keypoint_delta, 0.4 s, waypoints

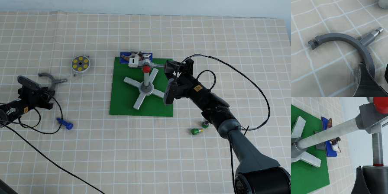R 83 733 422, -52 31 80, 18 -87 46, 38. L -378 906 414, 36 64 68, 89 -2 -45, 29. Camera 927, 0 92 40, 100 0 0

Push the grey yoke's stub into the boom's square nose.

R503503499495512493503486507 L504507513494500504502499500
